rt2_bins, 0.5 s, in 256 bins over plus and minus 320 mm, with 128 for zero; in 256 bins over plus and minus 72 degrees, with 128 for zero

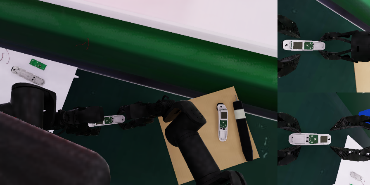R 205 17 17, -38 60 -70, 84 54 0, 34. L 159 84 76, 20 -30 -93, -83 -56 0, 46. Camera 175 -85 945, 18 8 -98, 42 -91 0

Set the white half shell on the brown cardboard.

0 128 128 128 128 128 128 255 128 129 131 128 128 128 118
